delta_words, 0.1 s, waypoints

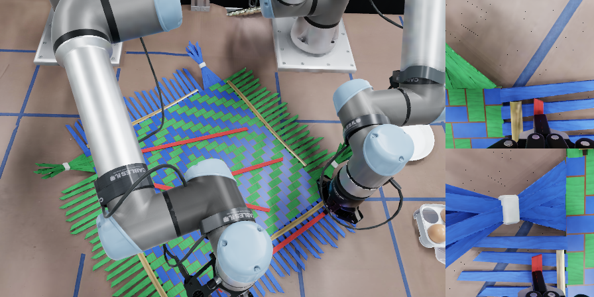R 60 782 114, 0 100 0, -56 0 83, 0. L 305 781 285, 0 100 0, 57 0 -82, 1. Camera 802, 5 87 50, 100 -6 0

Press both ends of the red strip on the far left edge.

R down 3 tipaway 0 L left 1 down 2 tipaway 0 close 1
